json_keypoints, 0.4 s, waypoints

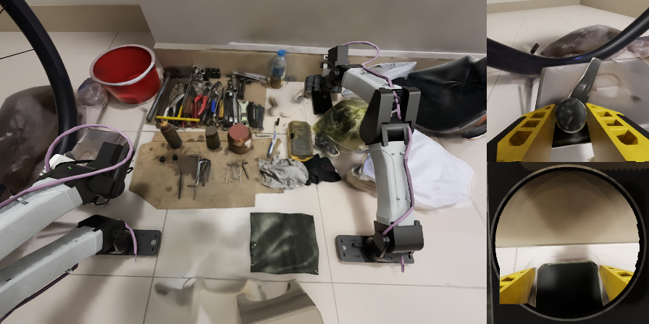R 662 -314 9, 64 -3 -77, -4 -100 0, 93. L 153 481 112, 24 85 -46, 96 -27 0, 38. Camera -33 3 613, 46 2 -89, 3 -100 -1
{"right": {"points": [585.7, -311.2, 101.2, 664.8, -257.6, 9.1, 660.1, -371.0, 8.9]}, "left": {"points": [123.9, 378.1, 166.8, 181.0, 472.7, 111.7, 124.9, 488.6, 111.8]}}

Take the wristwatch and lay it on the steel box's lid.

{"right": {"points": [585.2, -312.1, 101.2, 662.2, -279.3, 8.0, 659.2, -351.5, 8.1]}, "left": {"points": [123.7, 378.3, 166.8, 192.8, 469.5, 111.6, 112.3, 492.3, 111.8]}}
